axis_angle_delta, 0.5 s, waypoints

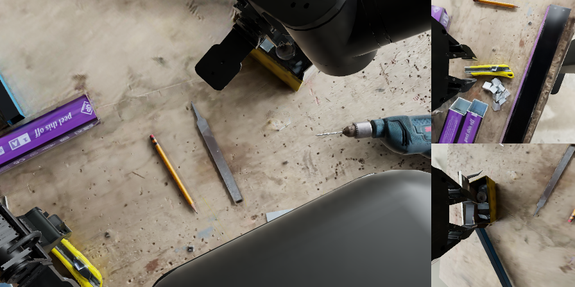R 447 -193 108, 25 -15 -96, 89 41 17, 49. L 272 253 53, 0 0 -100, -33 94 0, 45. Camera 162 20 898, 17 -8 -98, -41 -91 0

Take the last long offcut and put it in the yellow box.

right position: 0.2 -0.1 -1.0; rotation: 0.14 -0.49 0.86 0.3; gripper: 3.0
left position: 0.1 0.2 -1.2; rotation: 0.78 0.62 -0.04 0.2; gripper: 4.6
